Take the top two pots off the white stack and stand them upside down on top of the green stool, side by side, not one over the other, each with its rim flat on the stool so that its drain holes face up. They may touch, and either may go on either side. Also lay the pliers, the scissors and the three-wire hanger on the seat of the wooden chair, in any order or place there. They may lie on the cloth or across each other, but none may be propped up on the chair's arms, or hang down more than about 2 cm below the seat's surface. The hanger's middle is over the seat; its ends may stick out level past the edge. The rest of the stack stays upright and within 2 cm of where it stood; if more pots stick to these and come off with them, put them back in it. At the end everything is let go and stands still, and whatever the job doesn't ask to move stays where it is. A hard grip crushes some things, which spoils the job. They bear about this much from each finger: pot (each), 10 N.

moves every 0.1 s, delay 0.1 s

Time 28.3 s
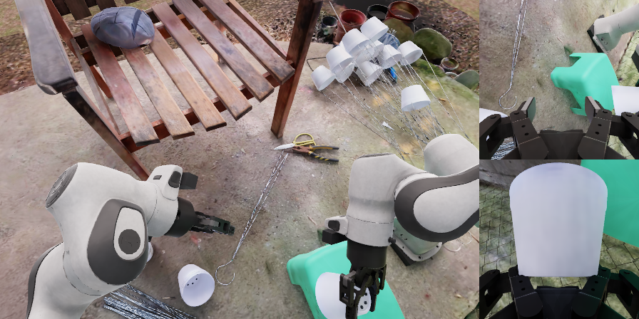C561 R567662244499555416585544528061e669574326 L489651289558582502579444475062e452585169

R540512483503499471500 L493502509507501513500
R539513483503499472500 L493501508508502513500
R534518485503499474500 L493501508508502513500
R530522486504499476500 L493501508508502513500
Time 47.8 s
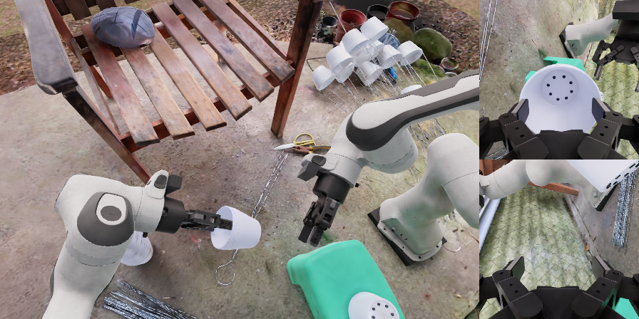C561 R534651281452522415496596527085e663572329 L491656292584555497554417486079e453578183

R468494519498500522500 L505472484492491493500
R466493517497500524500 L505471484491491492500
R464495517497500524500 L505472484492491492500
R471499512498501517500 L501484487493492494500
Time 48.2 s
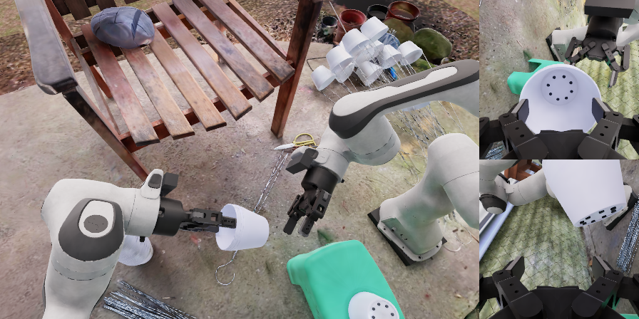C561 R528649285450510414475593526085e654571328 L494645290588548500548413492079e453582176

R472500506499501514500 L500489488493493495500
R472498501499501513500 L499492489493494495500
R478496500498501511500 L498496491493495496500
R479497498498501509500 L498498492493495497500
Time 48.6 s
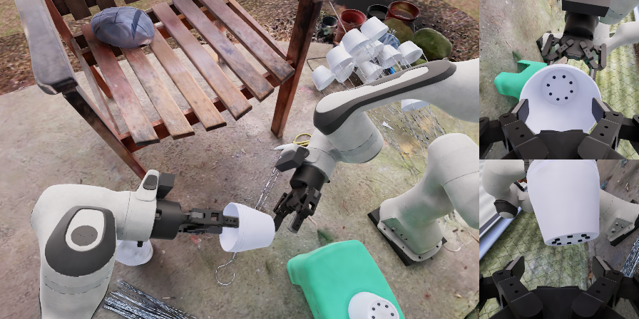C561 R521649286449504414465590525085e645570327 L495640288590544502544411494079e454585171

R481498496498501508500 L498500492493495498500
R483499495499501507500 L497502493493496498500
R485499492499500505500 L496504493494496498500
R486499491499500504500 L496506494494496498500
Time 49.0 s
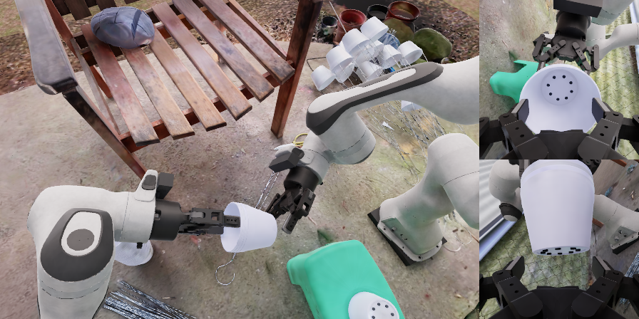C561 R518648285449502414461589525085e641570327 L496638287590543503544410495079e454585169

R487499490499500503500 L496507494494496498500
R488499491499501503500 L496507494494497499500
R489500491499501503500 L495507494494497499500
R489500492499501503500 L496507495495497499500
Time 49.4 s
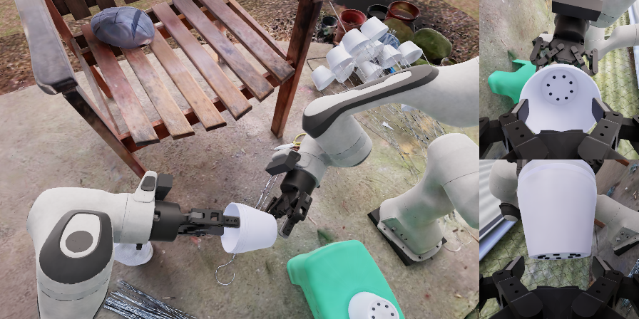C561 R516648283449501414460589524085e639570326 L496638287591542503542409498079e453586169

R490501494500501503500 L496506497497498500500
R491501496500501503500 L497504500
R491501498500502503500 L498502502
R492501499500502503500 L499501502
